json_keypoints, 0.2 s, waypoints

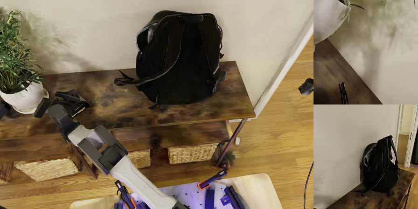R 607 360 98, 98 16 -10, 18 -65 74, 63. Camera -70 93 999, 54 -9 -84, -16 -99 1
{"arm": {"points": [489.5, 341.2, 110.5, 599.7, 387.4, 67.3, 614.9, 333.3, 129.0]}}

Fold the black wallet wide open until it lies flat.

{"arm": {"points": [496.3, 332.9, 106.3, 612.5, 375.4, 76.5, 619.4, 305.0, 122.2]}}
